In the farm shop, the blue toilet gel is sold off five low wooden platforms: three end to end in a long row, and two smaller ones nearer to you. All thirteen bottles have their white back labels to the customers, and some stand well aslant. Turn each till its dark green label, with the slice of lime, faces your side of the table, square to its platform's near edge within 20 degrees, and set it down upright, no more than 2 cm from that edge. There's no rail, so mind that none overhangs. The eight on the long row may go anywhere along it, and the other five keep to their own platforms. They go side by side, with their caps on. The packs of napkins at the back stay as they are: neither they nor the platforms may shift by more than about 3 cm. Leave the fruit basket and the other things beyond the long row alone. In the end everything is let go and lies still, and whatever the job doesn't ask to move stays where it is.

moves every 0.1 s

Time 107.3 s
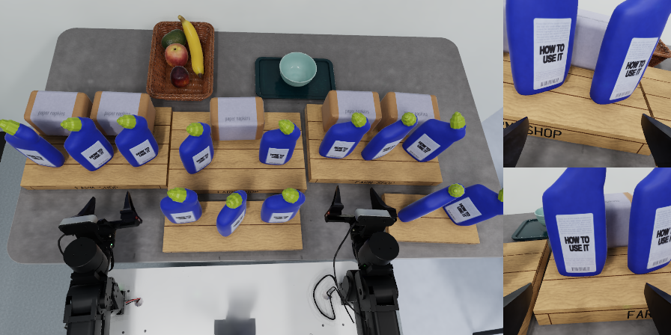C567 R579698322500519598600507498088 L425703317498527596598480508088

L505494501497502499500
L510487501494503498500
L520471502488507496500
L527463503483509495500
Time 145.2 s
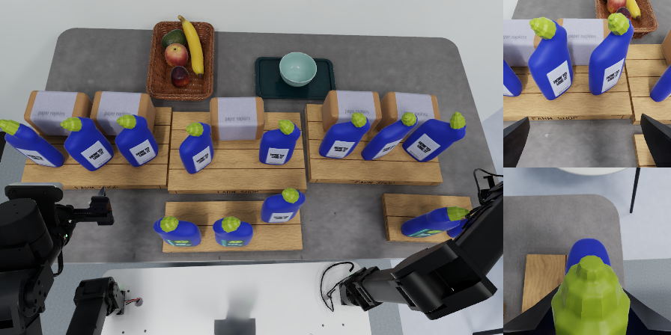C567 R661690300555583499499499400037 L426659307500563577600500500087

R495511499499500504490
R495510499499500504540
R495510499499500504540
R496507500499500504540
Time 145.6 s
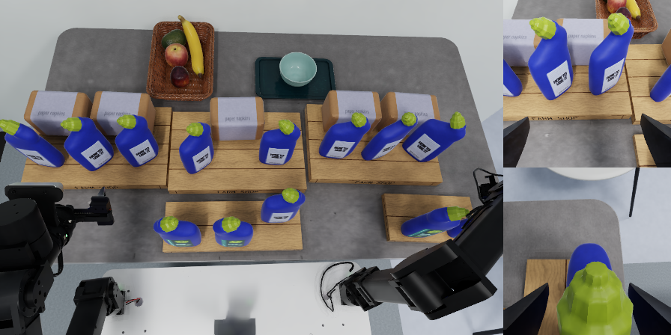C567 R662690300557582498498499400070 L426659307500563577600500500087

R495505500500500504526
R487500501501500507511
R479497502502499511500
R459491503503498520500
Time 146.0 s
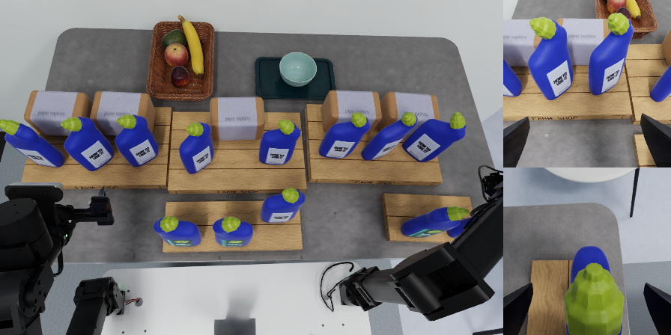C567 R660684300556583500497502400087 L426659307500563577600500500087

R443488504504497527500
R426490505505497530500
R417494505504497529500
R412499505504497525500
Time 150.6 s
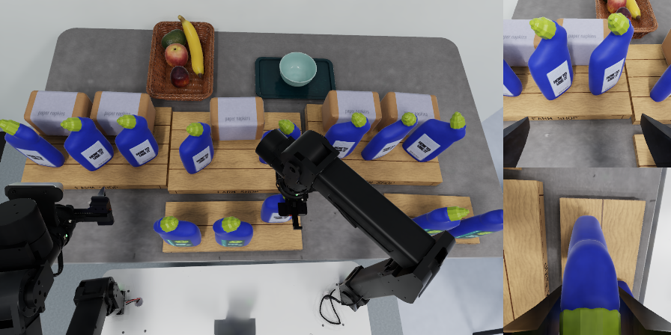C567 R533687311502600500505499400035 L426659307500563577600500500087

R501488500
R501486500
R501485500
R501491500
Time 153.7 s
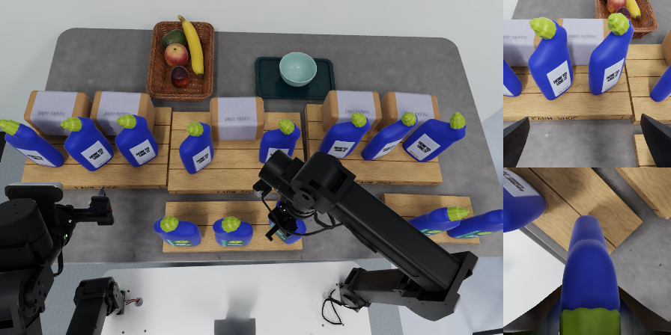C567 R534680299498600502572500569035 L426659307500563577600500500087

R497503491501444501490
R496504491501444501490
R495506493501454501490
R494507496500464502490
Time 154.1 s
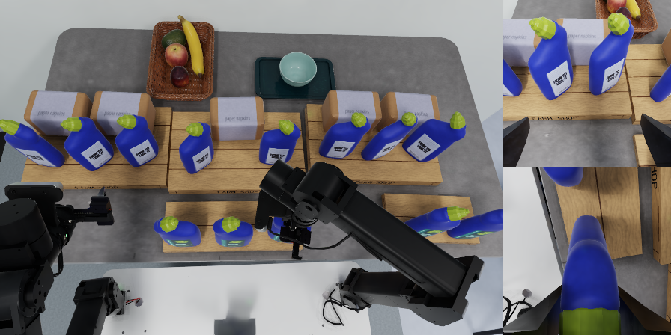C567 R534682296498600502510499599035 L426659307500563577600500500087

R494506499500479502490
R494503500500490502490
R495501500500497503490
R495501500
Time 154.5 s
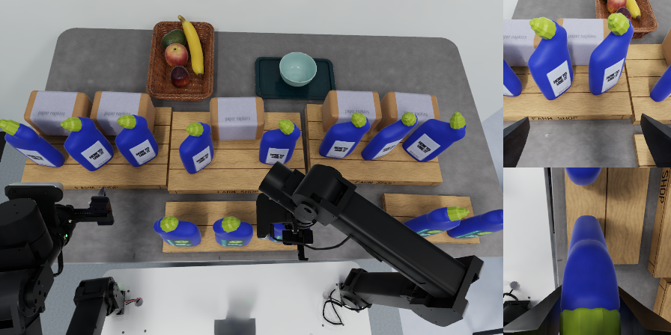C567 R534683295498600502498498600035 L426659307500563577600500500087

R495501500
R495501500
R496501499
R497501499
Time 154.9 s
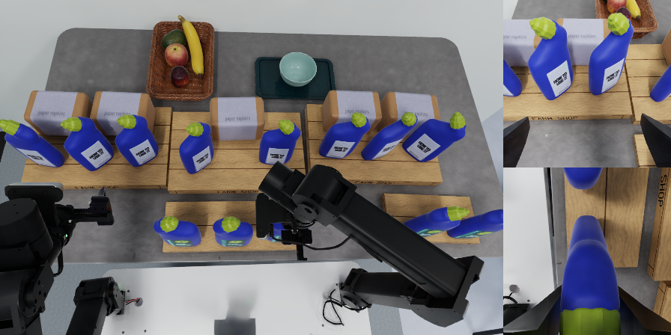C567 R533683295496600502498498600035 L426659307500563577600500500087

hold
hold
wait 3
R502505500499500499490
R503510500498500498490
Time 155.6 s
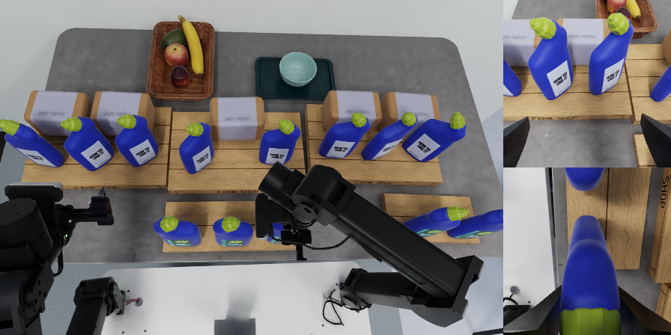C567 R533683295496600501497499600035 L426659307500563577600500500087

R503513500
R501513500
R500509500499500499490
R501506499
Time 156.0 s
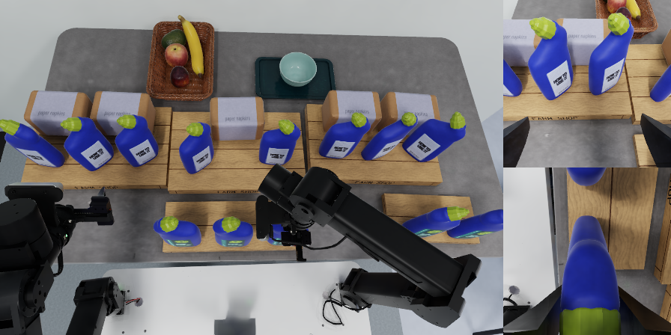C567 R534687295497600500497500600035 L426659307500563577600500500087

R500505500499500499540
R500504500499500499540
R501503500499500499540
R501500499499500499528
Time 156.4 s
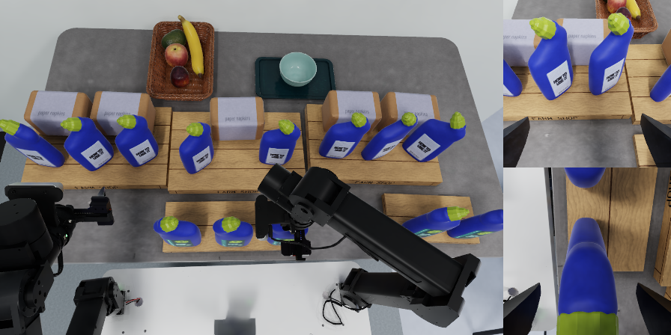C567 R533687295497600500497500600079 L426659307500563577600500500087

R507494502500500500513
R513489504501500502505
R527481513502500504500
R537476520502500505500
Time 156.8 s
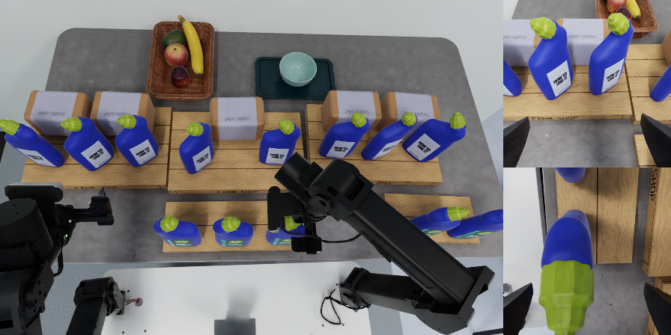C567 R539681300491599504500496600087 L426659307500563577600500500087

R543475532502501506500
R543478539501502507500
R542481545503503508500
R541484547504504510500
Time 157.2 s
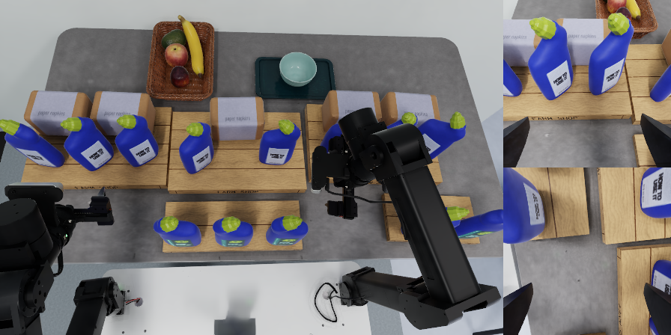C567 R556671318481598510508491599087 L426659307500563577600500500087

R539485548506504512500
R538487550508504514500
R537489552509503515500
R536490554510503516500
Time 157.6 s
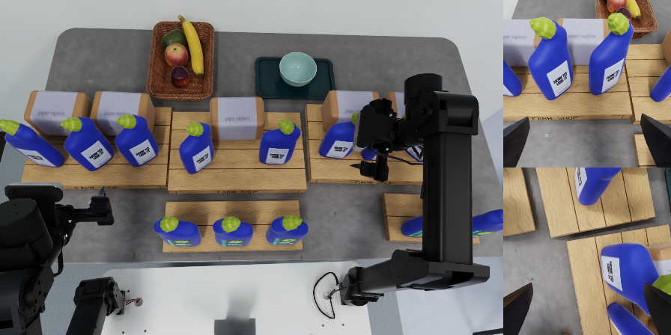C567 R572666339466591524519482597087 L426659307500563577600500500087

R531494551508503515500
R527498548507502514500
R518501535504501511500
R512502525503501509500
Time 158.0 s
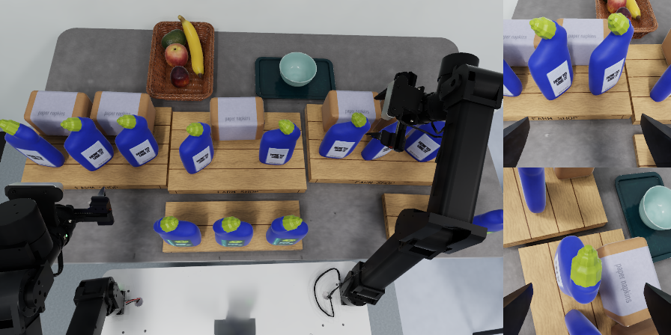C567 R582664356454582534526476594087 L426659307500563577600500500087

R504502511501500506500
R500503504499500503500
R498504500
R498505499498500502500
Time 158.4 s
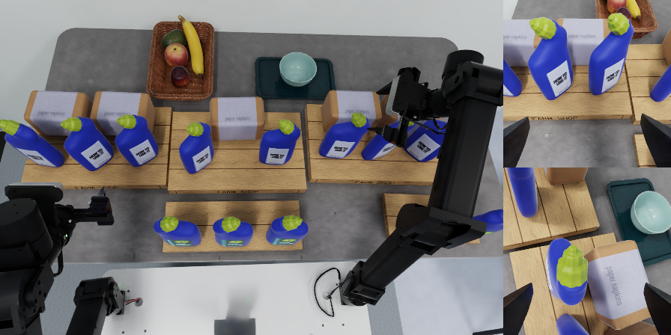C567 R583663358452580535526475593087 L426659307500563577600500500087

R499505499497500502500
R499504500
R499503499
R499502499
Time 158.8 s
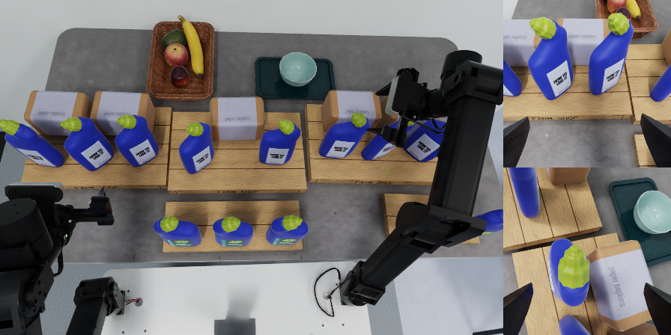C567 R582664358451581534527477594087 L426659307500563577600500500087

R500502499
hold
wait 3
R498507501498498500500
R496515501496497500500
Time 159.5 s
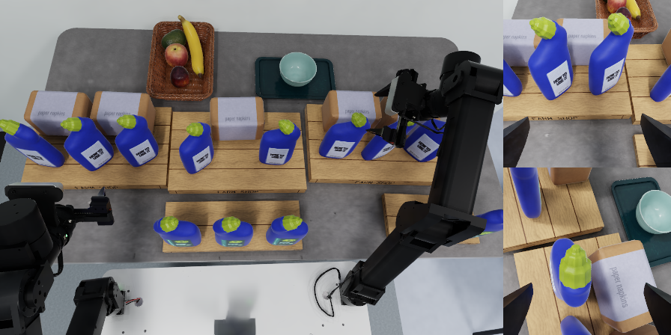C567 R582666358450581532526479594087 L426659307500563577600500500087

R492528501492495501500
R490537501489494501500
R490541502489493500489
R490541501489492499489
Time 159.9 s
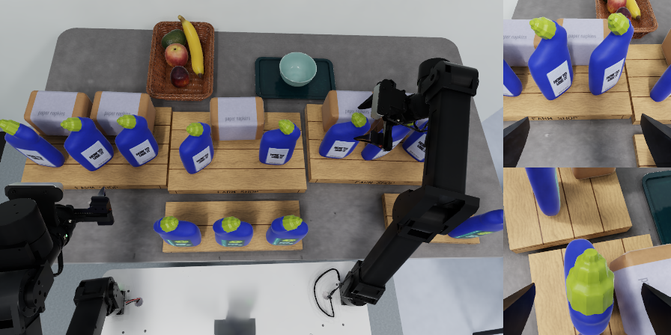C567 R578679358446583516519493598080 L426659307500563577600500500087

R493532501492494499479
R496524500493495499485
R499512500497497498460
R500505499499498498460
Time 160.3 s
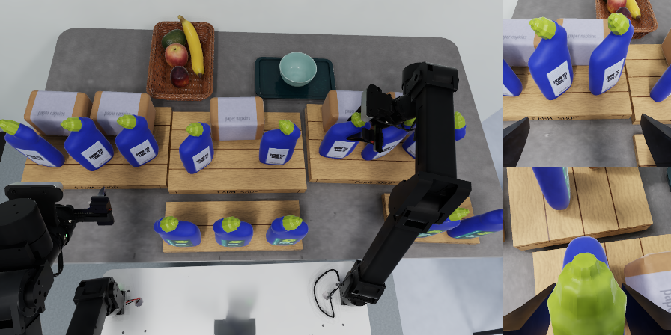C567 R576687358445584507514501599044 L426659307500563577600500500087

R501501499500499498460
R502500500500499498463
R502500500500499499464
R502500499500500499464
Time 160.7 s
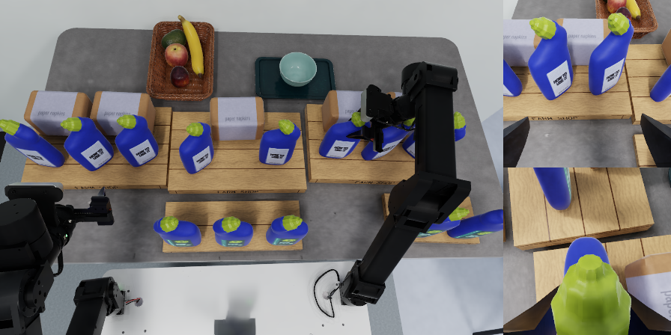C567 R576687358446584507514501599037 L426659307500563577600500500087

R501496499
R501491500
R501489500
R499487500
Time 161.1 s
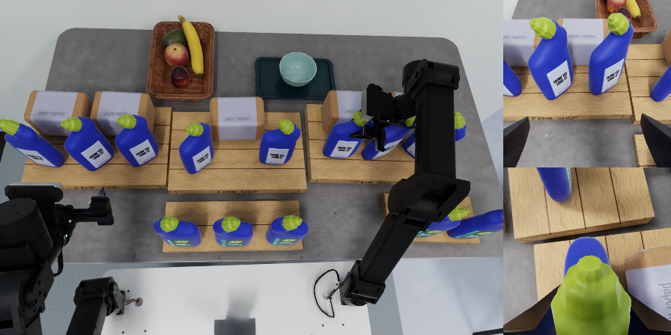C567 R577687358449586506513501599037 L426659307500563577600500500087

R495488500501500503490
R494490500502500504490
R494492500502500504490
R494492501502500504490
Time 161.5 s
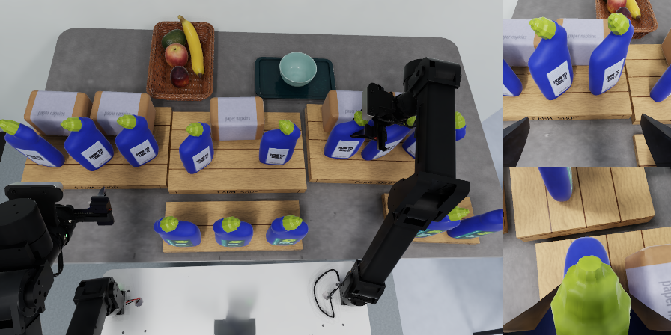C567 R578686358450586505513502599037 L426659307500563577600500500087

R494492501502500504490
R494492501502500504490
R494492501502500504490
R495493501502500504490
